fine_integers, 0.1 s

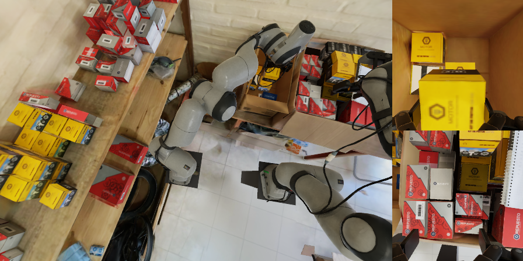R 370 -414 409, 17 -2 -99, -8 -100 0, 86. L 621 -192 207, 15 -1 -99, -13 -99 -1, 82. Camera -48 129 1054, 25 11 -96, 15 -99 -7
37019,-41429,40919,31186,-1308,2675,8560,62122,-19216,20709,-31256,2113,-2341,8164

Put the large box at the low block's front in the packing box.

37018,-41429,40918,31181,-1295,2665,8644,62924,-19435,19686,-30970,2126,-2508,8127
